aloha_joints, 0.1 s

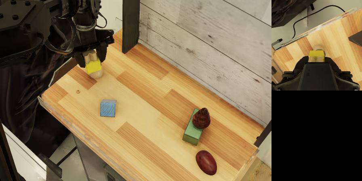R joints 33 17 16 2 56 -33, 282 176 63, 0 0 -100, 90 -44 0, 29. Camera 32 -161 587, 40 35 -84, 66 -75 0
[0.581, 0.296, 0.278, 0.034, 0.983, -0.570, 0.57]

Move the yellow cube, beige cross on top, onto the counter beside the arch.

[0.533, 0.214, 0.343, 0.033, 1.008, -0.564, 0.00]
